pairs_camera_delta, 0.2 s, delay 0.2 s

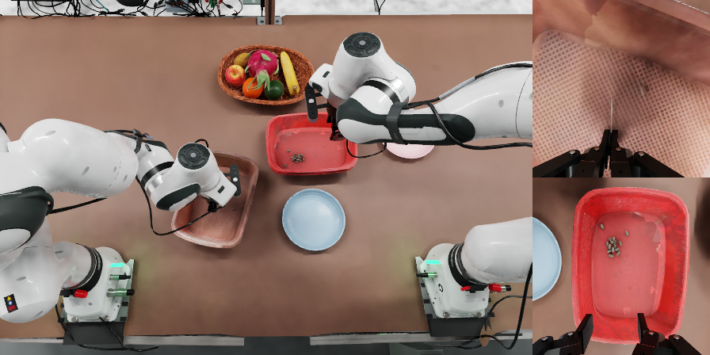R 193 -142 967, 1 33 95, -11 -94 32, 54. L -167 71 1074, 0 35 94, 11 93 -35, 4. Camera 1049, 0 -35 -94

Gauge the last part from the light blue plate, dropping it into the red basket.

R: position x=+10 y=+5 z=-5 rotation rx=-1.1 ry=+0.1 rz=+0.0 grip=-1 | L: position x=-1 y=+0 z=-2 rotation rx=+0.0 ry=+0.2 rz=-0.1 grip=-4
